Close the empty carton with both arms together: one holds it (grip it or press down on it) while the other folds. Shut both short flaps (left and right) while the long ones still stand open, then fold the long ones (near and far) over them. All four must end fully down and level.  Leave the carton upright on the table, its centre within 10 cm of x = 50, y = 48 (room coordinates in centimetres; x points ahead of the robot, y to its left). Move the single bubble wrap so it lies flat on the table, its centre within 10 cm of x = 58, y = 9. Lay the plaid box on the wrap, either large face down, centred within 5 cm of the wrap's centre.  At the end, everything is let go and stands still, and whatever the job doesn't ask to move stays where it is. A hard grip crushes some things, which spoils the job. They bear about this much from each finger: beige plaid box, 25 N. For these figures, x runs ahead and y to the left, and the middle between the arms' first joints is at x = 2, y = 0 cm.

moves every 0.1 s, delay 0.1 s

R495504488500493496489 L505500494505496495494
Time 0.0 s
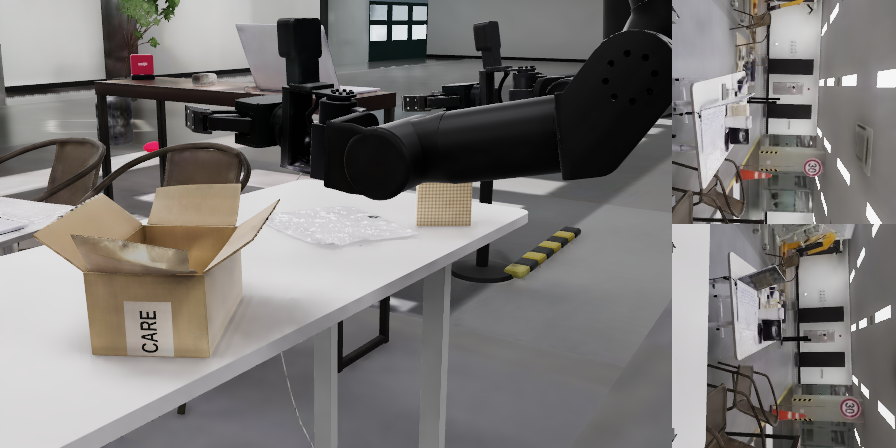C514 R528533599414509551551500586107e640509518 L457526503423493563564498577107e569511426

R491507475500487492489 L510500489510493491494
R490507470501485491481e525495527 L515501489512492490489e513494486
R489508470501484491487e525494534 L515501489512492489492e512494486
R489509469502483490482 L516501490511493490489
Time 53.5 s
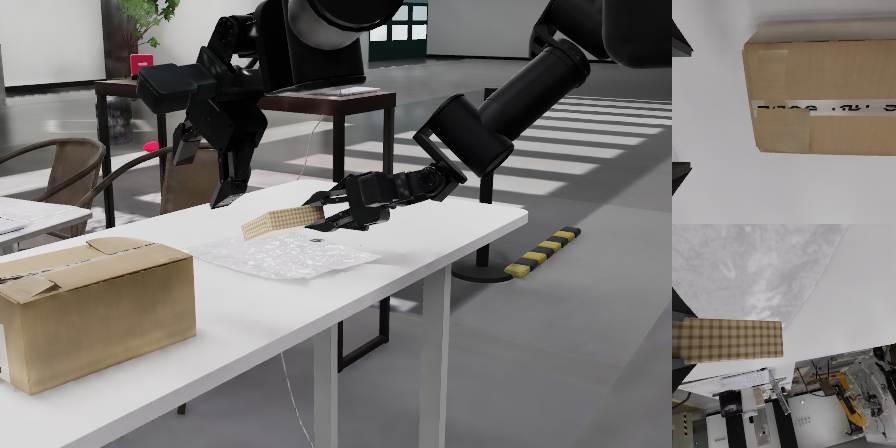C514 R486577561409532527477408532024e597500558 L456549484460585535437447556075e512481394

R497507497502498500500
R497507497
R497504498
R497500498
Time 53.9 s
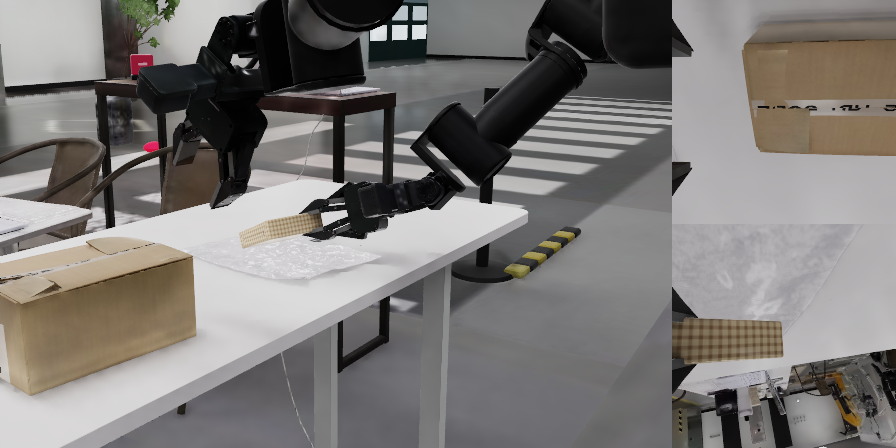C514 R485580560409532526476407530024e595500555 L456549484460585535437447556075e512481394

R498498499
R499498500
hold
hold
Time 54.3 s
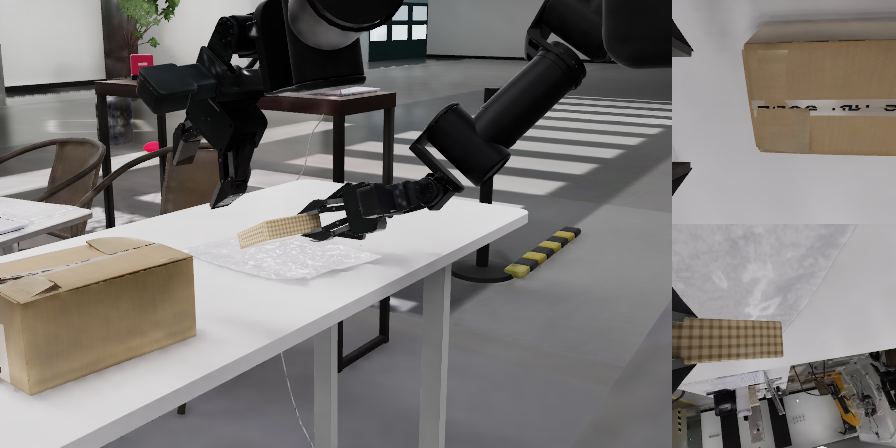C514 R484580560409531526477407530024e594500554 L456549484460585535437447556075e512481394

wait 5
R500503499
R500505499
R499504498500500501514
R500502498500500501506
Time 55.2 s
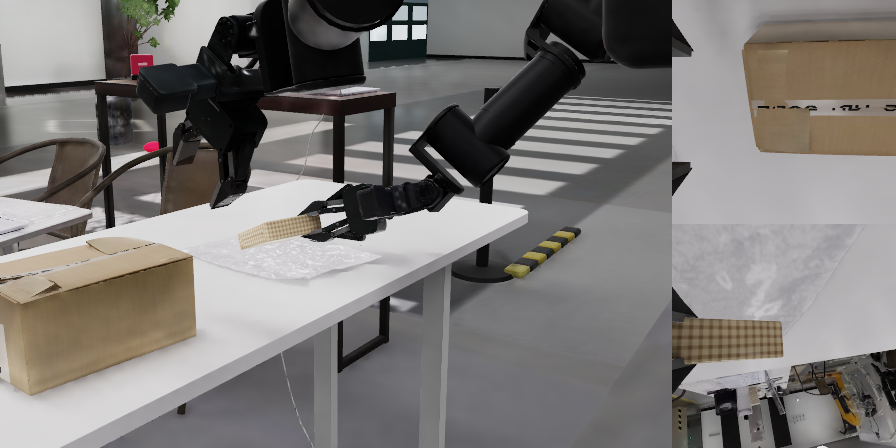C514 R484581560408530526477407529027e593500553 L456549484460585535437447556075e512481394

R501502498
R501501498
R500501498
R500501497
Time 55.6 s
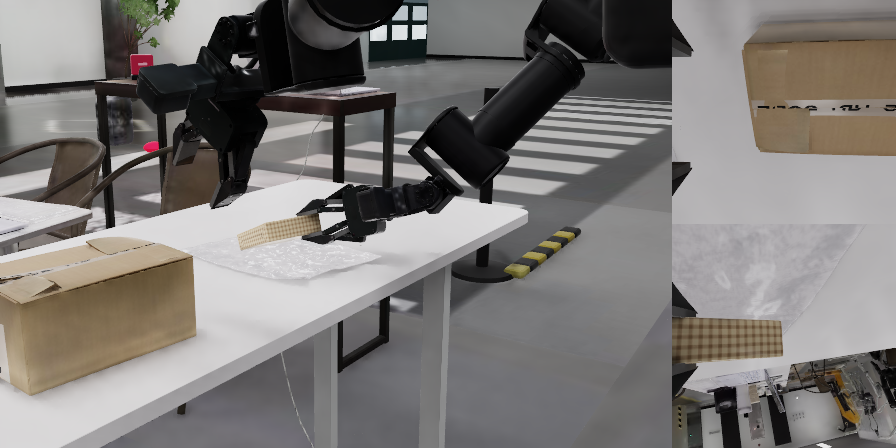C514 R484581560408530526477407529030e593501552 L456549484460585535437447556075e512481394

R500501498
R501500498500500500511
R501500499500500500511
R507500498500500500511
R514500498500500500505
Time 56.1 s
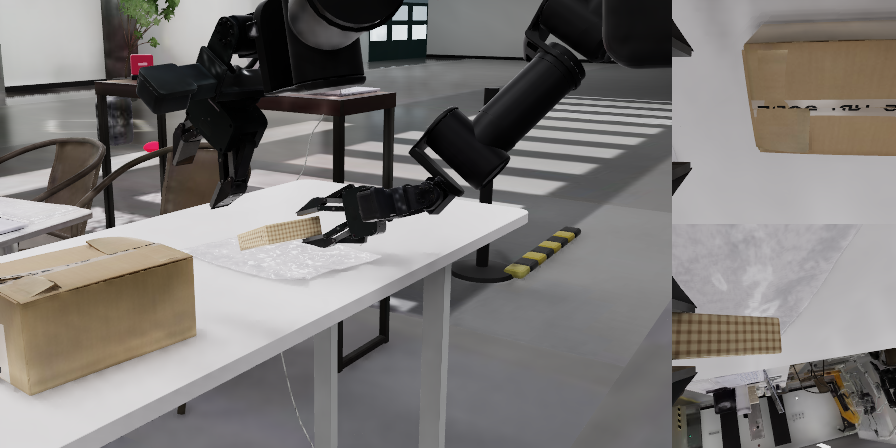C514 R485581559408530526478407529040e594501553 L456549484460585535437447556075e512481394

R519501496
R520501495
R522497493
R525493493
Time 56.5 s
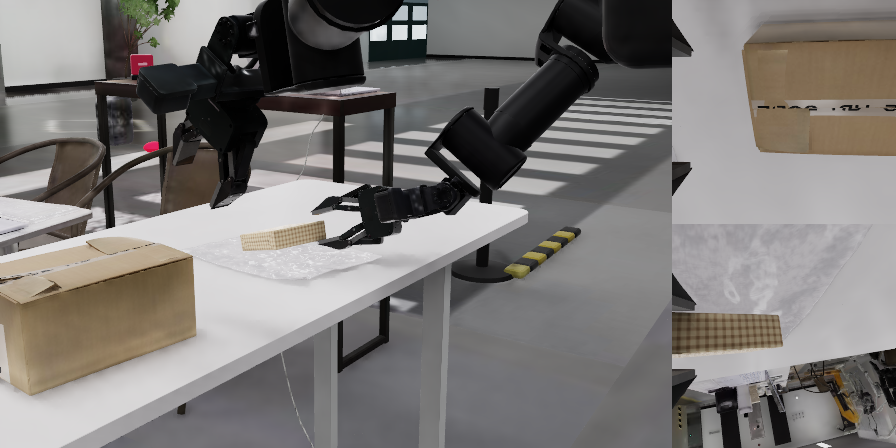C514 R492581558408530526478407529043e601501557 L456549484460585535437447556075e512481394

R526479493
R526467493
R523457492
R523453492
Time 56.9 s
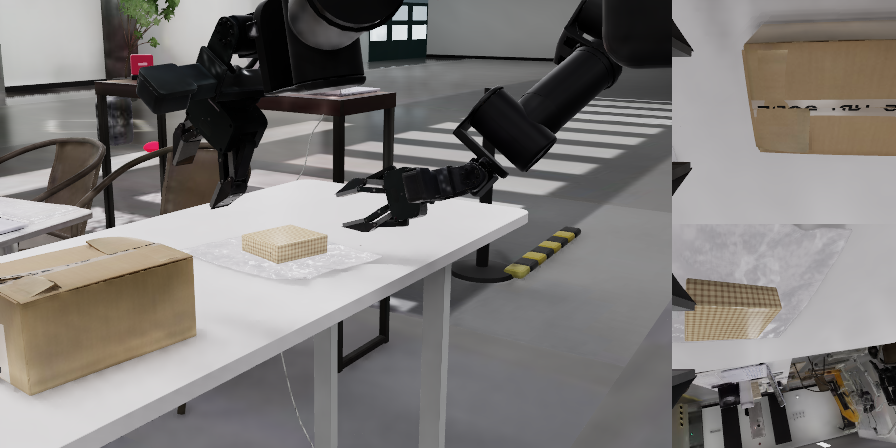C514 R501571555408530526477407529043e612500566 L456549484460585535437447556075e512481394

R513471495
R504491498
hold
hold
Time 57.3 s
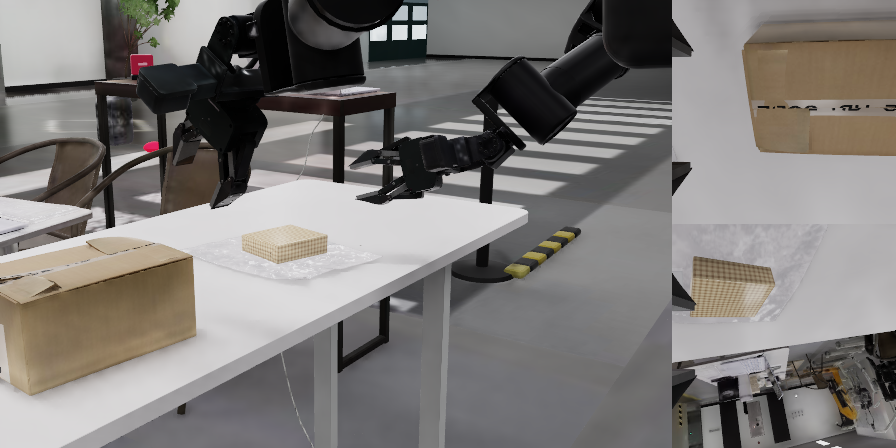C514 R506561553408530526478407529043e618497571 L456549484460585535437447556075e512481394

hold
hold
hold
hold
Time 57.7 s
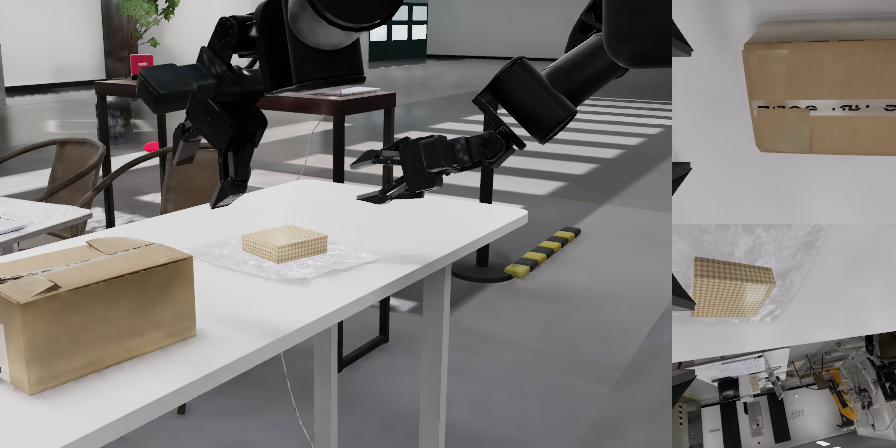C514 R506561554408530526478407529043e618497571 L456549484460585535437447556075e512481394

hold
hold
hold
hold
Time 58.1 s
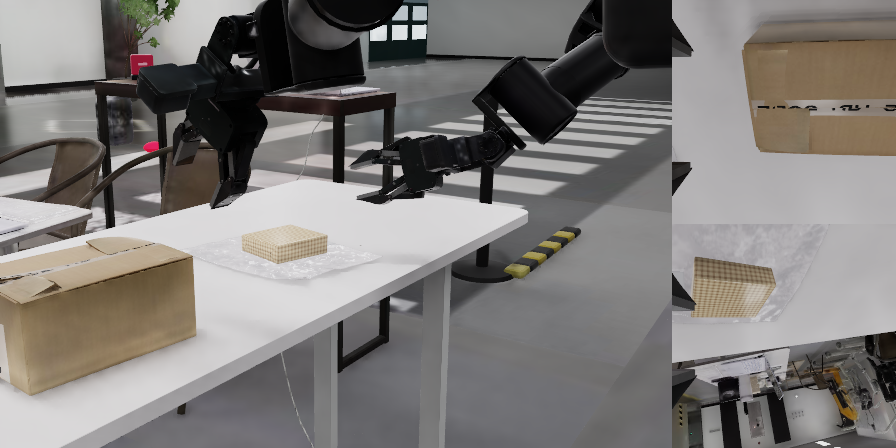C514 R506561554408530526478407529043e618497571 L456549484460585535437447556075e512481394

hold
hold
hold
hold
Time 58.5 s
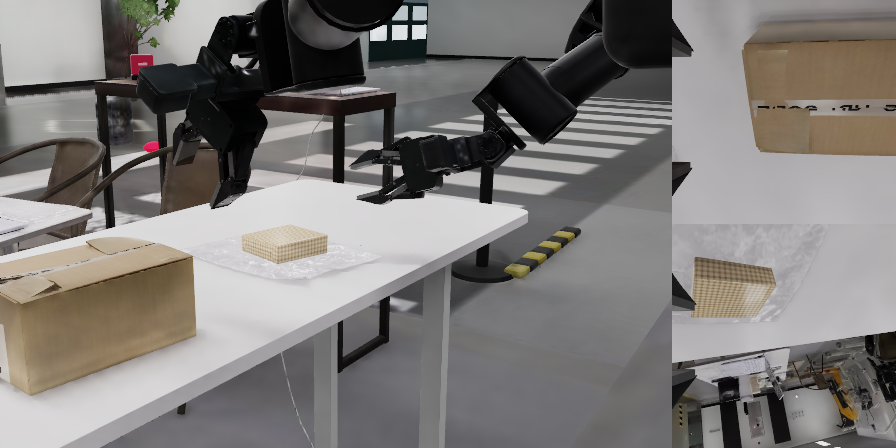C514 R506561554408530526478407529043e618497571 L456549484460585535437447556075e512481394

done
